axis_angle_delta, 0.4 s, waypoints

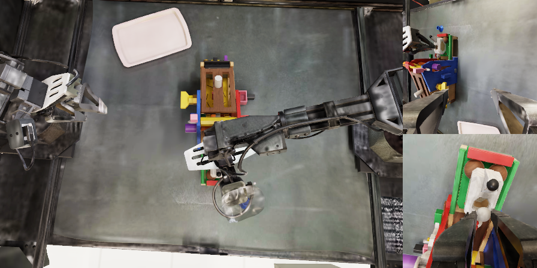R -91 -3 113, 0 1 -100, -30 95 1, 14. L -32 267 232, -12 -56 -82, -10 83 -55, 62. Camera -225 26 863, 25 2 -97, 5 -100 0

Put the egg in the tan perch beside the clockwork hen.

right position: -0.1 -0.2 -1.0; rotation: -0.97 -0.26 0.00 0.5; gripper: 1.0
left position: -0.2 -0.5 -0.8; rotation: 0.96 -0.27 -0.05 2.5; gripper: 6.2
